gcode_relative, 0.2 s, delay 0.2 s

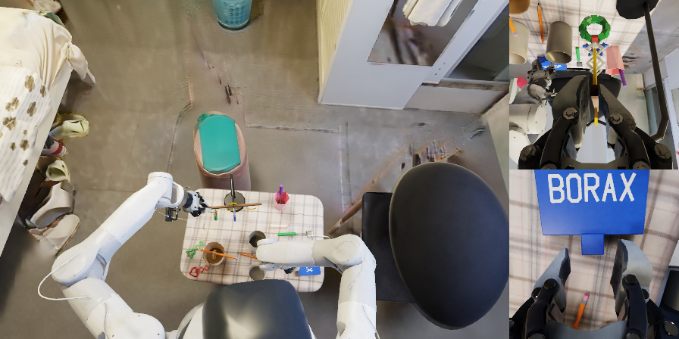R 316 -159 46, 7 -47 -88, -99 -15 0, 44. L 455 198 246, 8 -50 -87, 99 15 0, 8. Camera 77 6 1433, 42 2 -91, 7 -100 2

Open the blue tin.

T1 G91 G1 X1.1 Y-3.3 Z-3.5 A-0.1 B-0.1 C0.2 S39.8
T2 G91 G1 X0.0 Y0.0 Z0.0 A0.0 B0.0 C0.0 S0.0
